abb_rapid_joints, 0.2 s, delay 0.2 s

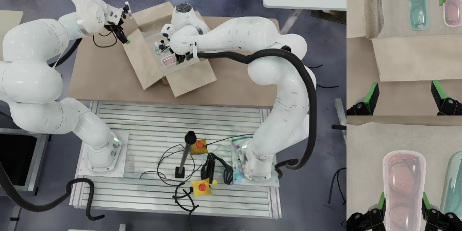R joints 27 25 18 -104 -3 129 -71, 460 52 34, -5 8 -99, 87 49 -1, 60. L joints -36 -19 30 -140 -13 137 65, 492 312 160, 18 -32 -93, -87 -49 0, 87. Camera -277 25 1095, 35 2 -94, 6 -100 0
T_ROB_R: MoveAbsJ [26.9,24.9,18.0,-104.0,-3.4,129.5,-71.2], vmax, fine, tool0;
T_ROB_R: g_MoveTo 60.1;
T_ROB_L: MoveAbsJ [-35.8,-19.0,30.0,-140.5,-13.0,137.4,64.9], vmax, fine, tool0;
T_ROB_L: g_MoveTo 87.0;

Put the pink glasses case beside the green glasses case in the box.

T_ROB_R: MoveAbsJ [27.0,25.8,17.9,-104.4,-3.7,131.0,-71.1], vmax, fine, tool0;
T_ROB_R: g_MoveTo 25.6;
